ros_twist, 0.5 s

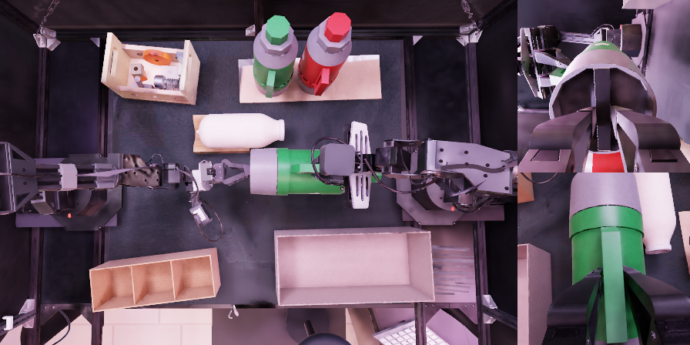R 35 -116 237, 0 64 -77, 100 -1 -1, 15. L 39 12 173, -1 -100 0, -1 0 -100, 13. Camera -13 -3 857, 7 0 -100, -2 -100 0

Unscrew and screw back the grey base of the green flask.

right_twist: {linear: {x: 0.000, y: -0.006, z: 0.000}, angular: {x: 0.00, y: 0.00, z: 0.00}}
right_gripper: {position: 0.000}
left_twist: {linear: {x: 0.000, y: 0.000, z: 0.001}, angular: {x: 0.03, y: 1.33, z: 0.00}}
left_gripper: {position: 0.000}
